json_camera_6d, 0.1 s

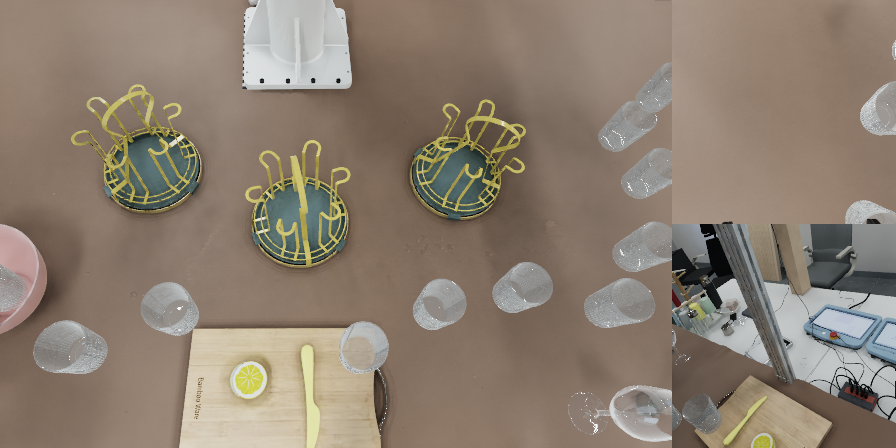R -368 77 394, 59 71 38, -75 66 -7, 88. L 794 -113 715, -3 58 81, -99 -14 7, 88. Camera 815, 7 -41 -91
{"right": {"position": [-0.368, 0.077, 0.394], "rotation": [0.304, 0.246, -0.920, -0.749, 0.658, -0.072], "gripper": 0.088}, "left": {"position": [0.794, -0.113, 0.715], "rotation": [-0.159, 0.800, -0.579, -0.987, -0.144, 0.071], "gripper": 0.088}}

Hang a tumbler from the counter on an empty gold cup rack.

{"right": {"position": [-0.269, 0.048, 0.370], "rotation": [0.234, 0.157, -0.959, -0.593, 0.805, -0.014], "gripper": 0.088}, "left": {"position": [0.794, -0.113, 0.715], "rotation": [-0.159, 0.800, -0.579, -0.987, -0.144, 0.071], "gripper": 0.088}}
